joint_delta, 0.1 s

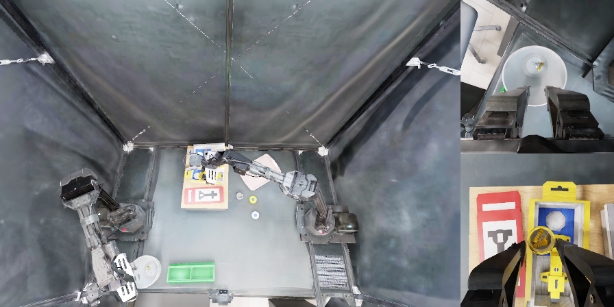R joints -22 31 -33 15 63 -26, 185 111 194, -4 52 -85, 100 2 -4, 33. L joints -62 -17 30 1 78 87, -226 350 173, 2 1 -100, 87 50 2, 19. Camera -164 1 1135, 44 -2 -90, 1 -100 3

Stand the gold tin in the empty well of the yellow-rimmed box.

R499541421483524522467 L500500500500500500501
